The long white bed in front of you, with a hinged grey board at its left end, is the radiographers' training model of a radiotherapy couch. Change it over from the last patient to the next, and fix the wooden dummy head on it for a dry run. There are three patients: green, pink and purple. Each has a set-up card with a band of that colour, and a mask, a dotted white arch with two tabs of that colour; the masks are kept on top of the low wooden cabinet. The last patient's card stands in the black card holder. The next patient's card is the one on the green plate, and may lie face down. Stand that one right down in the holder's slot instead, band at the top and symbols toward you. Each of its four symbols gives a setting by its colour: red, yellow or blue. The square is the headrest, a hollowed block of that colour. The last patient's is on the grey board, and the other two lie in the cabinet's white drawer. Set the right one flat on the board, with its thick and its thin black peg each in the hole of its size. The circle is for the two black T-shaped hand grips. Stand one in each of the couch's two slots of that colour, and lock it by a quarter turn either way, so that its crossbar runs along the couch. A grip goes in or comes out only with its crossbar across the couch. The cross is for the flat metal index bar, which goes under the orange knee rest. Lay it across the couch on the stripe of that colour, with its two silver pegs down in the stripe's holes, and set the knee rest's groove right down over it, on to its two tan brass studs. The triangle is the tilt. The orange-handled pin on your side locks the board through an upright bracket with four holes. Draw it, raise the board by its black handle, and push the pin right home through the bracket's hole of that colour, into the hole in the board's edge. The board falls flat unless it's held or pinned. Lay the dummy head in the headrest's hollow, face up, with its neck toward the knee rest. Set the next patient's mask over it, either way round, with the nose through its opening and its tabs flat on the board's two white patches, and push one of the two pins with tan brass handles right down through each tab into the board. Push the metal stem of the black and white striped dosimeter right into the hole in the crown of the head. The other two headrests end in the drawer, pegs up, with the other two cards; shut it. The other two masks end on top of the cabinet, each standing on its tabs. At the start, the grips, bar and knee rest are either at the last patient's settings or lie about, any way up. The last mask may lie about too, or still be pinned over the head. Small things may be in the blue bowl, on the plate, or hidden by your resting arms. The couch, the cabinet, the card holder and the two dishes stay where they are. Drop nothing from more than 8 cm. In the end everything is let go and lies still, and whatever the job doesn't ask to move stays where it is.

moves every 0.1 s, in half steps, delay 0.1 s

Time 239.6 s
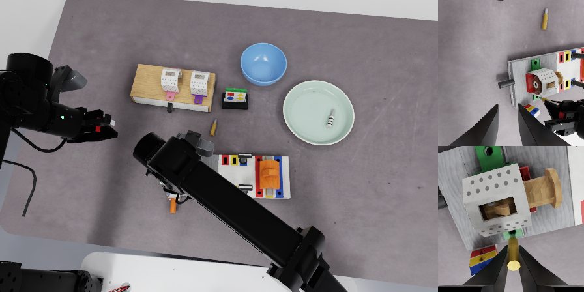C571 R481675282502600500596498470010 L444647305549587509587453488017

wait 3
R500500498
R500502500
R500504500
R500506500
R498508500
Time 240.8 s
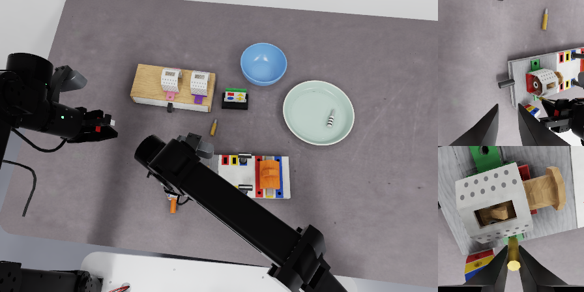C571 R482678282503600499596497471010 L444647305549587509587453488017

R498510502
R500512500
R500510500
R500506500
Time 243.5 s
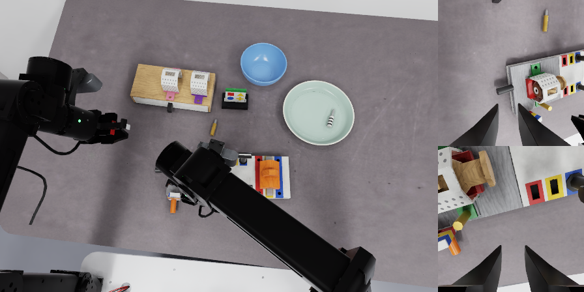C571 R495669274503600498595496470022 L450650306544589513589458484018

R556508473 L556532525515494511511
R562510470 L562534525515496511506
R539504483 L540522521511496507500
R538506481 L540526521511496507500
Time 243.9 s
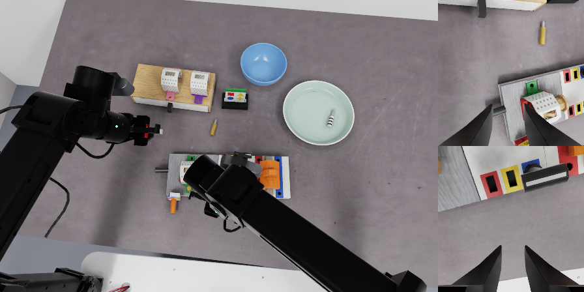C571 R507670268503600498595497470022 L461655309537590521592467480028

R552512473 L550534524511496511500
R563512468 L564540524513498511500
R541506482 L542528520509496507500
R514502495 L540528521511496507500
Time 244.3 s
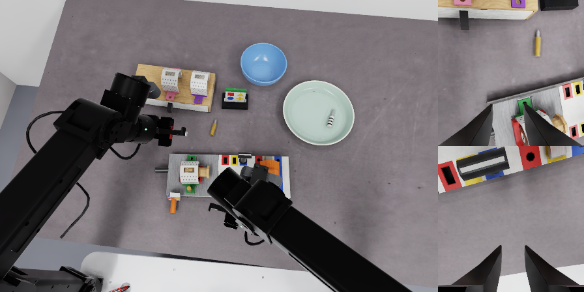C571 R517672263503600498595497470022 L471661312532591527594473479028

L550534524513496511500
L564540524513498511500
L540526519509496507500
L538524523511496507500
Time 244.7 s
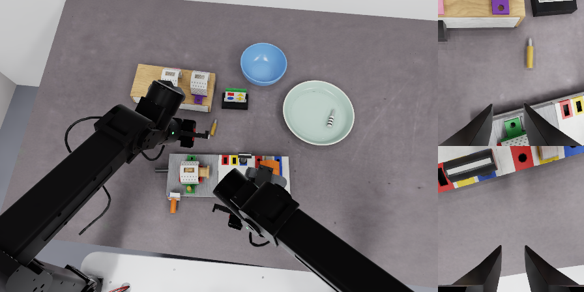C571 R518673262502600499595498470022 L480667315526591532595481477028

L551532528515496509500
L562544525515498511500
L540528519511498507500
L528524524513496509500
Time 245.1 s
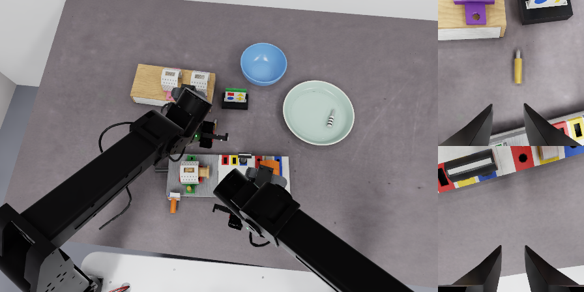C571 R518673263502600499595498470022 L490674318521590539596488476028

L526528526515496509500
L528534520513498509500
L522528516511498509500
L518522517509496507500
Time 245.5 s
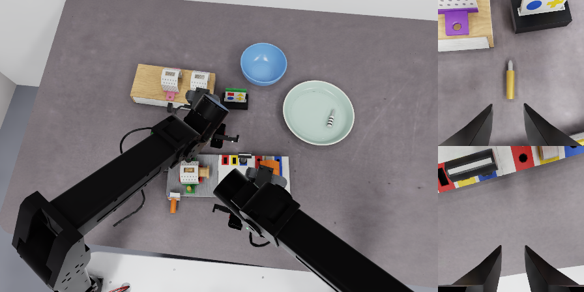C571 R518673262502600499596498470022 L494678321516588545597495476028

L515518515508498505500
L511514511506498503500
L507514509
L503516510
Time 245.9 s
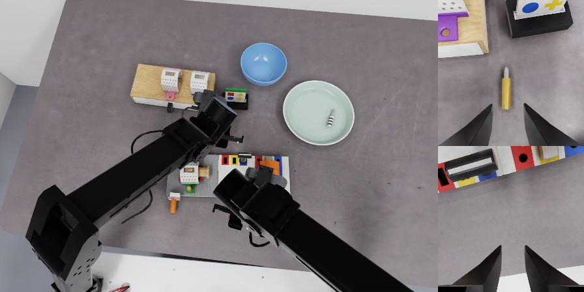C571 R518673262502600499596498470022 L496681323513587548597499476028

L501518510
L499518510
L497516508
L497512506
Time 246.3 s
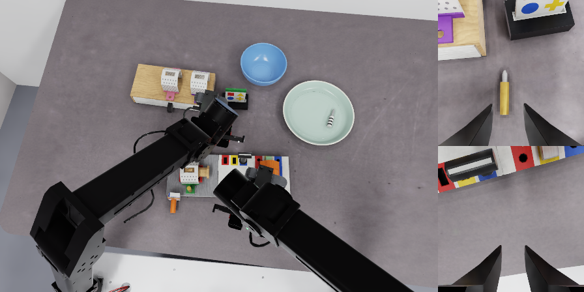C571 R518673262502600499596498470022 L497683324513587548597498476028

L498510504
L498508504
L498508504
L498506502
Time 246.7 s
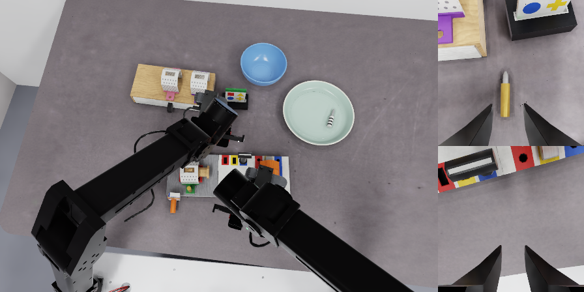C571 R518673262502600499596498470022 L497684324513586548597498476028

L498504502
hold
hold
hold
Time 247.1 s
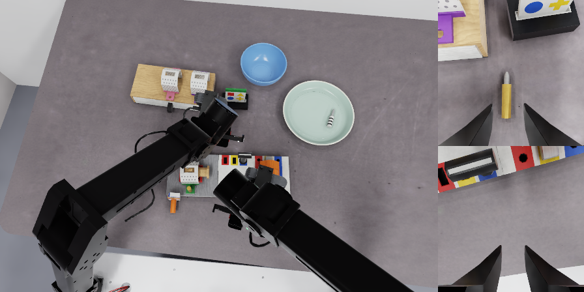C571 R518673262502600499596498470022 L496684325513586549597499477028

hold
L500510502
L501520506500502500500
L499522506
L500512504
L504508504
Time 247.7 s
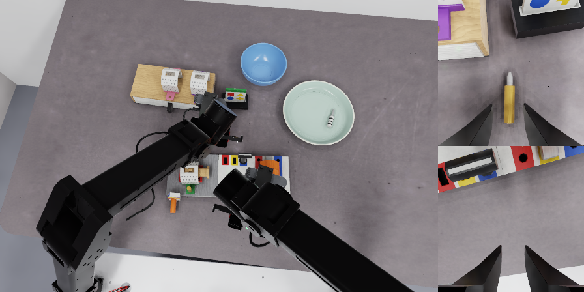C571 R518673262502600499596498470022 L496688325512586549597499477028

L504510504500506500500
L502514502
L502514502
L504512502
